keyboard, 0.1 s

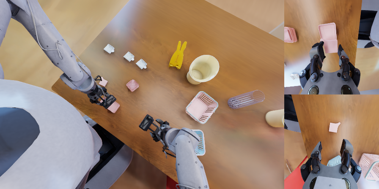R 76 746 14, -34 91 25, 58 0 81, 65. L -208 766 164, 25 94 -23, -67 -1 -74, 41. Camera 847, 1 97 25, 100 -1 0

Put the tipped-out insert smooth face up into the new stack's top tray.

L> d2 s1 x13
